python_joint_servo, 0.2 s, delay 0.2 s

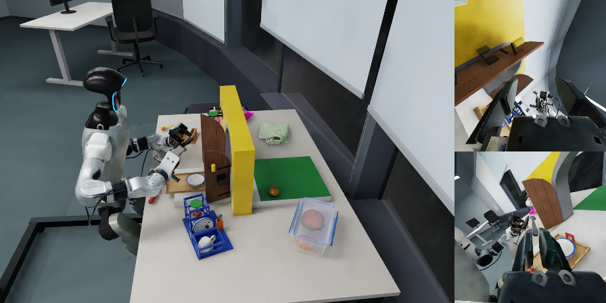R joints -2 -78 6 -22 95 9 41, 257 -107 197, 43 90 -1, 79 -38 -49, 8. L joints -6 8 15 -7 -75 37 -52, 281 98 172, 58 -54 61, -71 4 70, 61. Camera 367 -1108 909, 6 82 -57, 100 -8 0
right.servo_j([-0.042, -1.367, 0.109, -0.375, 1.662, 0.160, 0.720])
right.gripper.move(0.008)
left.servo_j([-0.109, 0.145, 0.267, -0.122, -1.305, 0.641, -0.910])
left.gripper.move(0.061)

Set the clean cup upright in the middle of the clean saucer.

right.servo_j([-0.074, -1.502, 0.053, -0.255, 1.629, 0.218, 0.802])
right.gripper.move(0.000)
left.servo_j([-0.139, 0.212, 0.418, -0.065, -1.459, 0.684, -0.765])
left.gripper.move(0.062)
